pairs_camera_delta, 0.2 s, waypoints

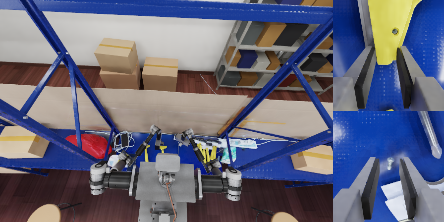R 163 339 1486, 4 46 89, -84 -47 28, 16. L -87 363 1466, -7 62 78, -11 77 -63, 16. Camera 1464, 2 -53 -85

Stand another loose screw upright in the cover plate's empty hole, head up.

R: position x=-3 y=+3 z=+0 rotation rx=-0.2 ry=+4.3 rz=+6.7 grip=-1 | L: position x=+0 y=+0 z=+0 grip=-2
